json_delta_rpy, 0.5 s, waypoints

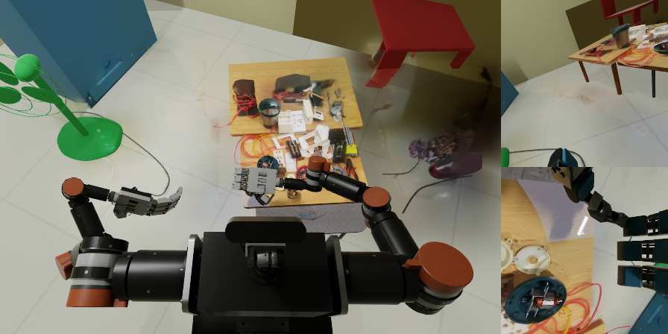R 417 45 98, 31 4 -95, -60 -77 -23, 47, tips -99 -59 140, -111 -128 142, -77 -133 135, -52 -151 132. L 394 491 160, 94 3 -35, 3 -100 -1, 145, tips -104 36 147, -157 205 127, -127 222 126, -95 235 127. Camera -127 14 1303, 49 3 -87, 1 -100 -2

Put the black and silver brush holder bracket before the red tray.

{"right": {"position": {"x": 13.6, "y": -148.4, "z": -4.4}, "rotation": {"roll": 10.1, "pitch": 3.1, "yaw": -31.6}, "thumb": {"thumb_x": 0.3, "thumb_y": 0.3, "thumb_z": 0.1}, "index": {"index_x": -0.2, "index_y": -0.3, "index_z": 0.1}, "ring": {"ring_x": -0.1, "ring_y": -0.2, "ring_z": 0.1}}, "left": {"ring": {"ring_x": 0.0, "ring_y": -0.1, "ring_z": 0.0}}}
